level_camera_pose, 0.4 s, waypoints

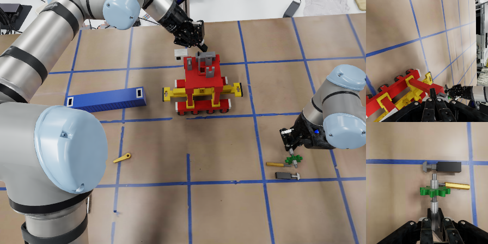R 316 771 247, -13 97 -22, -99 -13 1, 15. L 34 598 532, 67 71 -22, 67 -71 -21, 0. Camera 797, -5 91 41, 100 6 0
R579693312487597478401487501015 L508650383567571478567429479000

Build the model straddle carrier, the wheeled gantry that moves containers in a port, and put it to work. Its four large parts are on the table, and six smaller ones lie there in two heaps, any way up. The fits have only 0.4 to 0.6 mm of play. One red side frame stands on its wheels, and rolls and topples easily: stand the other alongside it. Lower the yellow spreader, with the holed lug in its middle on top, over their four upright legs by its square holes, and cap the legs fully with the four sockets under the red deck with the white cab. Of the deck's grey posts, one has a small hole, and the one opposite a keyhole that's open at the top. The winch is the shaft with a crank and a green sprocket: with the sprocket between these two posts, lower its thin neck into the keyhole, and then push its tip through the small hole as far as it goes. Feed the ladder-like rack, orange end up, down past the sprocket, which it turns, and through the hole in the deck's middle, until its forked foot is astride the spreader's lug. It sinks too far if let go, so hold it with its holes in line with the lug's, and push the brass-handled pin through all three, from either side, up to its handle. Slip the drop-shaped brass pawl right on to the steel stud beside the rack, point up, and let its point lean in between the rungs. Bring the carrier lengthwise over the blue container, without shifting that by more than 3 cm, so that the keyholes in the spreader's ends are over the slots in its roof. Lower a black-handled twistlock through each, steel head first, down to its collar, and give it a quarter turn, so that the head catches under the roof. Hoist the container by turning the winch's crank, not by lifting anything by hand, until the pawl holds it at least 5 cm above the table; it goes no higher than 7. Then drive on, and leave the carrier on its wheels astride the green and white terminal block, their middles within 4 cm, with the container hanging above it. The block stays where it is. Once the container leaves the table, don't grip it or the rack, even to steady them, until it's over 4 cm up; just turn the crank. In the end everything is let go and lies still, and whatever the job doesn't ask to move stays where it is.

R571676317482596481412492546000 L509650383568571479567429479000
